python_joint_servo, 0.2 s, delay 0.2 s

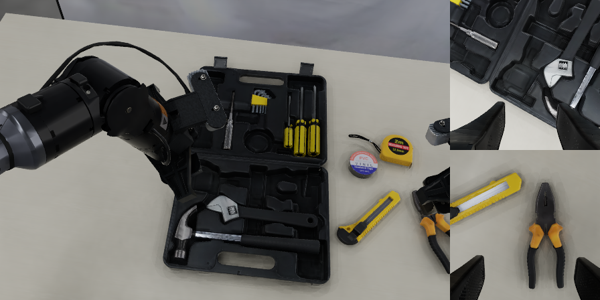R joints -10 101 -66 3 57 -29, 331 -296 113, 8 4 -100, 40 -92 -1, 70. L joints -33 88 -66 -4 52 34, 301 104 189, 30 -23 -93, -86 -49 -15, 42. Camera -7 -2 715, 52 9 -85, 17 -99 0
right.servo_j([-0.176, 1.763, -1.144, 0.058, 0.988, -0.504])
right.gripper.move(0.070)
left.servo_j([-0.578, 1.533, -1.155, -0.069, 0.909, 0.590])
left.gripper.move(0.042)

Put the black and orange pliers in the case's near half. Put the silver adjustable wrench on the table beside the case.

right.servo_j([-0.189, 1.869, -1.223, 0.013, 1.053, -0.523])
left.servo_j([-0.688, 1.733, -1.318, -0.090, 0.999, 0.698])
